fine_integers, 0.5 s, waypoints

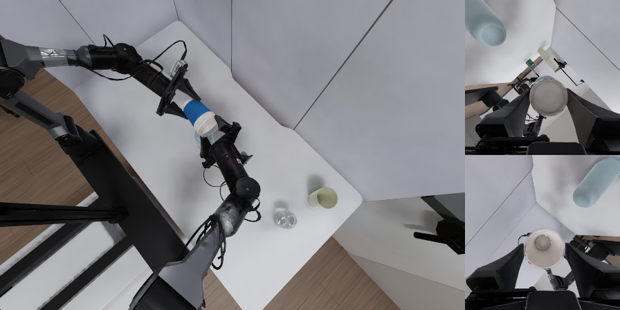R 349 -53 266, 28 91 -32, -76 1 -65, 74. L 350 42 270, 26 -91 -32, 75 -2 66, 61. Camera 232 -269 832, 19 20 -96, 74 -67 0
34899,-5310,26610,-16203,10089,3500,7401,34992,4154,26983,16423,9862,-3558,6092

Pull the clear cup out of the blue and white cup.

35046,-10878,26542,-16299,10116,3405,7256,35187,7052,26936,16347,9960,-3480,5902
